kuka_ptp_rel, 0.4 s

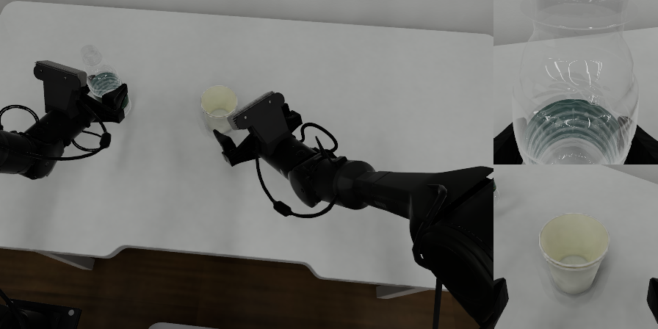R joints 41 113 -52 1 -26 -3, 376 4 101, 66 54 -52, 63 -77 0, 95. L joints 5 109 -36 19 -49 -7, 435 270 101, 90 -21 -39, -22 -97 1, 59. Camera 36 -35 694, 40 4 -92, 9 -100 0

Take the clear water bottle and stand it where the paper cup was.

R: PTP_REL {A1 0.01, A2 0.12, A3 -0.02, A4 0.01, A5 -0.09, A6 0.00}
R: GRIP(96.0)
L: PTP_REL {A1 0.12, A2 2.82, A3 0.04, A4 -0.53, A5 -2.74, A6 1.07}
L: GRIP(54.5)
